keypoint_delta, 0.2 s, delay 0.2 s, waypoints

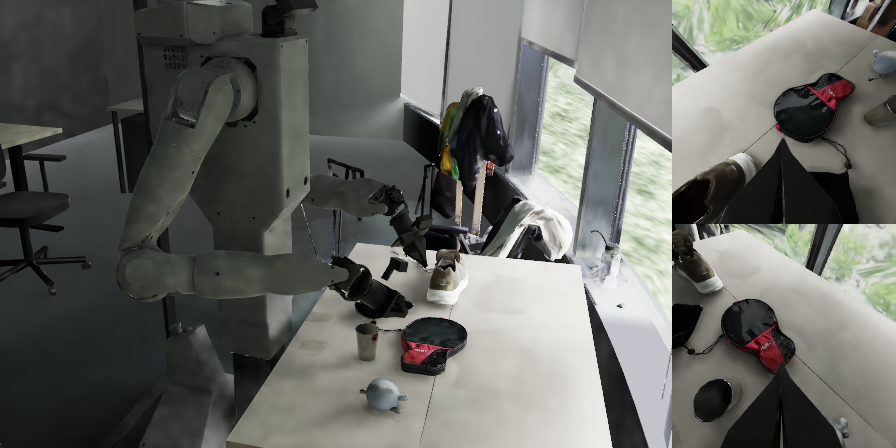R 159 740 1413, 70 63 35, 49 -7 -87, 0. L 247 741 1710, 43 66 -61, -84 4 -54, 0. Base. Camera 910, 0 34 94, 100 0 0

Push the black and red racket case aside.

R538511491460518525468518531 L518512476462516501466516495 B500500500
